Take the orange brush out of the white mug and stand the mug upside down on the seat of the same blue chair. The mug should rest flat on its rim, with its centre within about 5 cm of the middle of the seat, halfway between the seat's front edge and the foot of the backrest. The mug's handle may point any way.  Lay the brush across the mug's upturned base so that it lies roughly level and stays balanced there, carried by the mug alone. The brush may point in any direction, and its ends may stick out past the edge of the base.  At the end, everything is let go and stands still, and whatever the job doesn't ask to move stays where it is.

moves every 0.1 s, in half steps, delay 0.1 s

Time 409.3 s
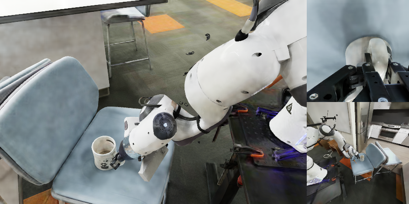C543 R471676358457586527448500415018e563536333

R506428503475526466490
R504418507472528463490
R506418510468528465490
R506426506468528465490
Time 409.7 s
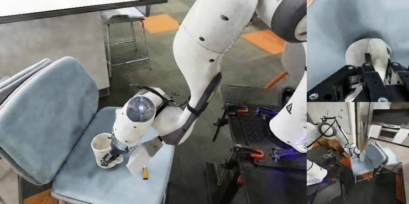C543 R471669359477595520435500424018e559524355

R510442501467528468490
R510454497467530468490
R507462500466530469490
R503468505467530471490
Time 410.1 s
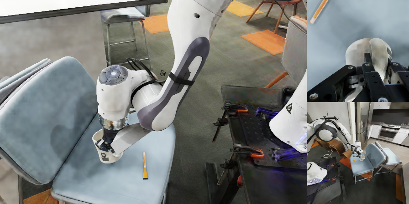C543 R472663359494600506426500433018e560519372

R499472510465530472490
R496480514464532475490
R495488515463532476490
R495494515461534477490
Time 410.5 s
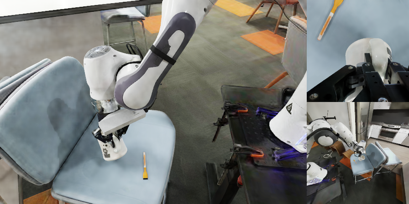C543 R473658361509598485415500447018e560521384

R494496517459534478490
R494498517459534478490
R496500521458534480490
R498500520458534480490
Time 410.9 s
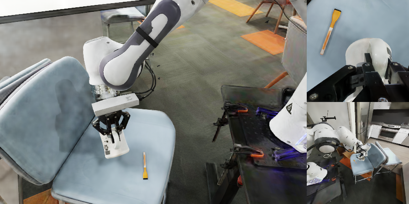C543 R473657364514593465408499460018e560525393

R500504521457534481490
R503508521455534482490
R506514522454534485490
R508520521453534488490
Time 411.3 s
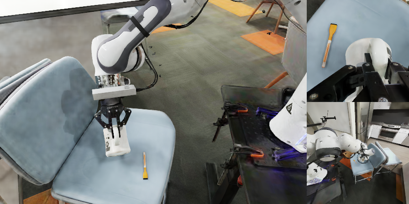C543 R473657369512579440403498478018e561533405

R510524522453532488490
R512526521452532489490
R510520513466524490490
R509522507472520491490
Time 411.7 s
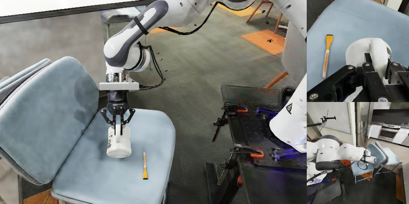C543 R474660374504564423400497493018e564541414

R507520500477516493490
R509518495479512492490
R509516495482510492490
R511518496486508492490
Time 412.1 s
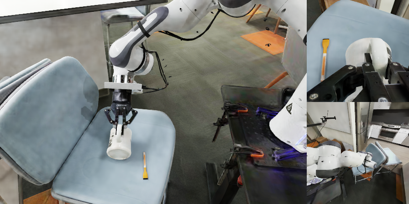C543 R474663375499557418400497500018e566546419

R510518497489508493490
R511518496489506493490
R510518494490504492490
R512516493492504491490
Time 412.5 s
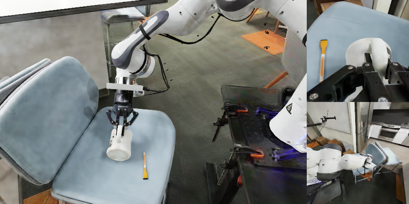C543 R475665376496553415400497503018e566550421

R511514491495502491490
R511512491498502492490
R512510488498500492490
R513510490498500492490
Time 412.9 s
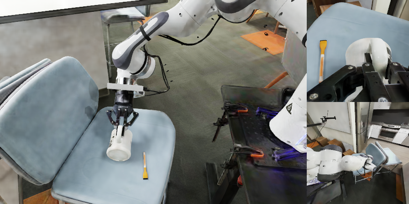C543 R474665376495551414400497504018e567551421

R513510490498500492490
R513510490498502492490
R513510490497502490490
R513510490497502490490
R514510492498500489490
R514510492499500491490
R514510492499500491490
R514510492499500491490
R514510492499500491524
R514510492499500491524
R514510492499500491524
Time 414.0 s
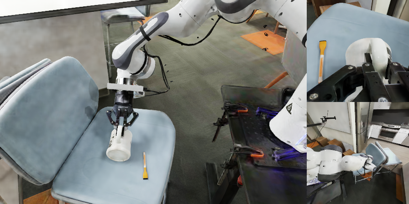C543 R475665375495550414400497503026e567551421

R510512494499502491516
R508514498500502493507
R506512499
R504510502
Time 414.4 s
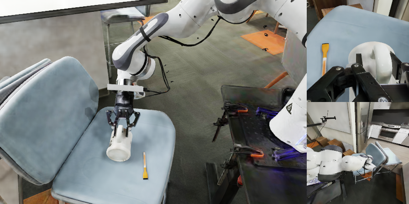C543 R475665375496549413400499504042e567552421

R504508502
R502508503
R502508503
R502508503
R502508503
R502506503508500498500
R502506503512500497500
R502506503527500498500
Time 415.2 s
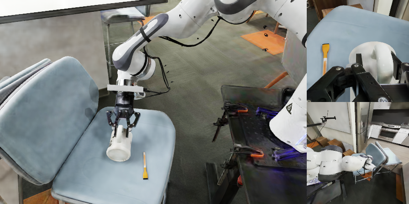C543 R476666374496549413400500504042e566552421

R501504506540500497500
R504500507555500498500
R511494507563498498500
R518490510568496497500
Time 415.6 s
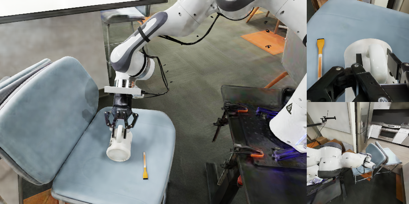C543 R473667374495560420400500506042e565547417

R522488515570496496500
R526488520570496496500
R525488523570498496500
R523488524569498499500
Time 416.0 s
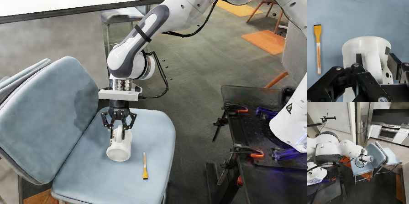C543 R473667373497580440400500505042e562534406

R520488523567498500500
R519486521566498501500
R518486519566498501500
R516486519565498504500
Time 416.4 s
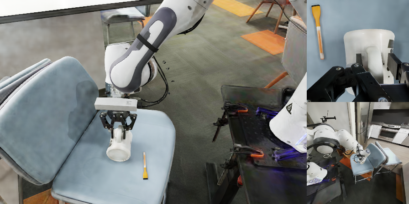C543 R474667375499594467400501505042e560525391

R512484516563498505500
R510484513561498506500
R508484514560498504500
R507486512560498504500
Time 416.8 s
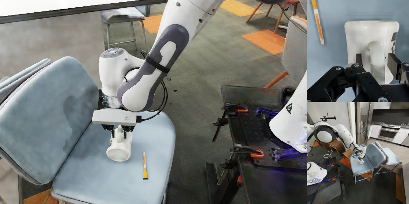C543 R474666376501600497400501506042e559521373

R504488511559496505500
R503494510558496503500
R503502510557496502500
R503508512557496499500
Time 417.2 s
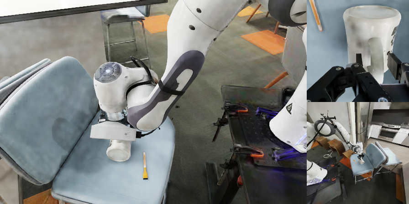C543 R475664377500596528400498506042e561522352

R498510513560496500500
R491510512560496500500
R487510510560496500500
R484512509562494499500
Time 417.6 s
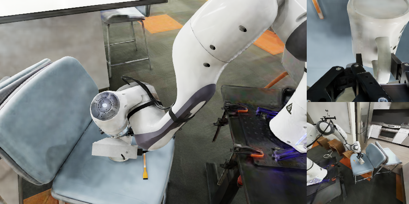C543 R477665378502585553400498507042e563530337

R481512511562494499500
R481512511562494499500
R479512512562494499500
R478512510557494499500
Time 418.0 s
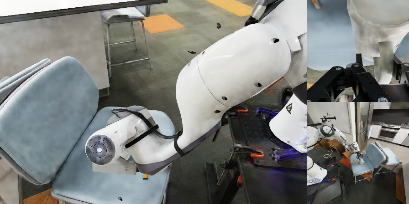C543 R477665378504569572400497508042e564541327

R477512509553492499500
R477510509541492499500
R479508508531492498500
R479504508520492498500
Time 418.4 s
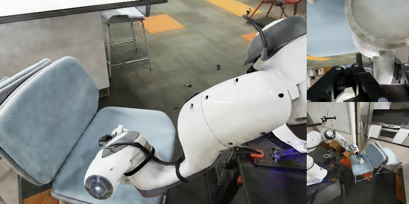C543 R477667379504549587400496507042e565555321

R482500506512494497500
R484498505508494498500
R490498503505494497500
R492500502503494498500
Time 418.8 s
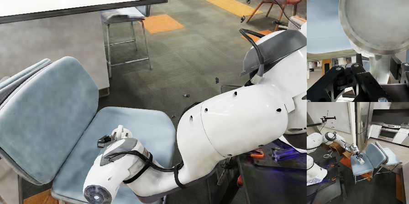C543 R475667379503546589400495506042e565559320

R495502503503494498500
R495502503502494496500
R495504503504494495500
R495504503504494495500
R495504503504494495500
R495504503502494496500
R496504505502494496500
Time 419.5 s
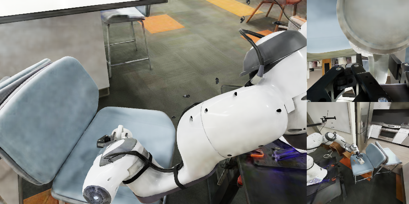C543 R475666379503546589400495506042e565559320

R498504504502494496500
R497504502
R497504502
R498504501
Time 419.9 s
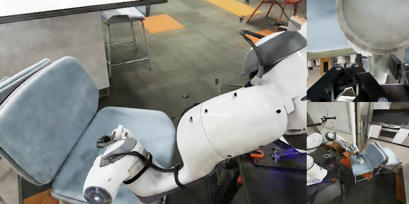C543 R475666379503545589400495506042e565559320

R498504501
R498504501501496497460
R498504501501496497460
R498504501501496497461
R498504501501496497470
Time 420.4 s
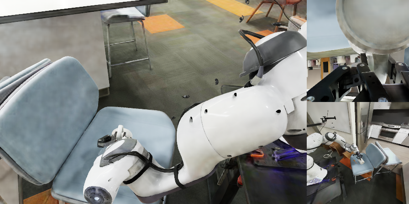C543 R475666379503545589400495505025e565559320

R498504501501496497480
R498506501501496497482
R500506500499498498482
R500506500499498498482
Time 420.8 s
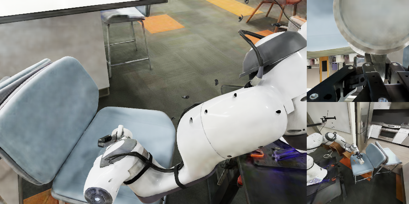C543 R474666379502544590400495504017e565559321

R502506499
R502506499
R502506499
R502506499
R501494502495498499490
R502484503489498497490
R502474508476498498490
R504462514462498499490
R504458519449498500490
R508456518439500499490
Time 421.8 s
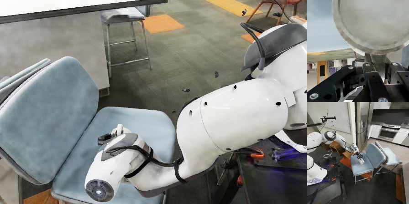C543 R473665382499552586400495502017e565553323

R514460515433502497490
R522466510432502496490
R525472506433500497490
R524478502433500497490
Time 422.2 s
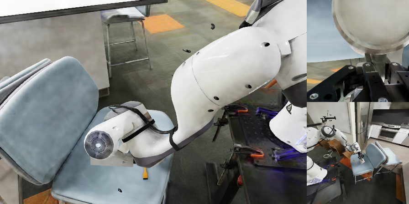C543 R472663386500573568400497503017e562538332

R522484499434500499490
R520488498434500499490
R515488498434500502490
R511488498435500503490
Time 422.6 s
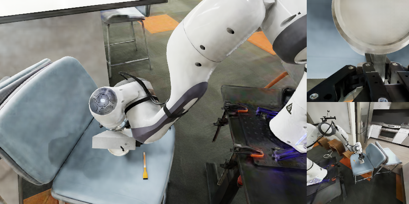C543 R474665387501588548400499503017e560529345

R510492497436500505490
R509494495438500504490
R507496496439500506490
R505500497440500505490
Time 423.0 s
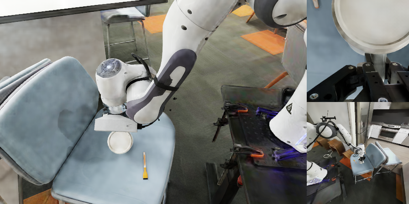C543 R475668388502599516400502504017e558523366

R502504496441500507490
R501510497441500507490
R495518496443500506490
R495528496443502506490
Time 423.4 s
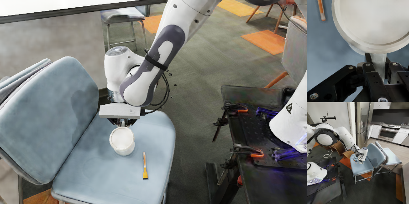C543 R477671388501600491400502503017e558524382

R493524495458502504490
R489526493466502501490
R488522488472502500490
R488518484474502499490
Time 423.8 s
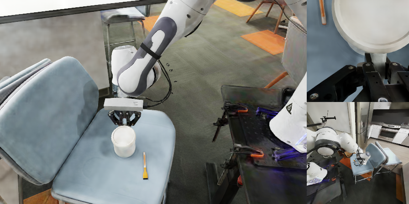C543 R478677389500596471400501502017e559530396

R489516485475502501490
R490510492479504500490
R494512494484504500490
R496514493487504501490
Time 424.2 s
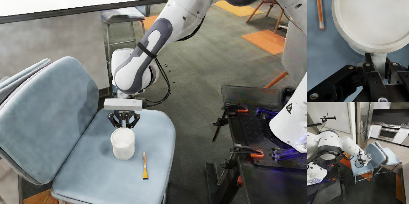C543 R477679388500593463400501502017e559534400

R495518491488504500490
R495518491488504500490
R495518491490504499490
R497516490491504501490
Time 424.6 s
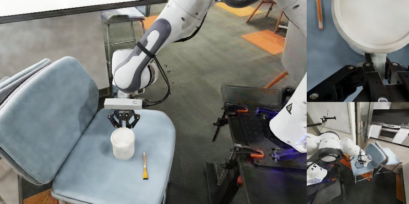C543 R477680388500592461400501502017e559535401

R497514490493504500490
R498512489493504500490
R498512489493504500490
R498512489493504500490
R498512489493504500490
R498512489493504500490
R498512489493504500490
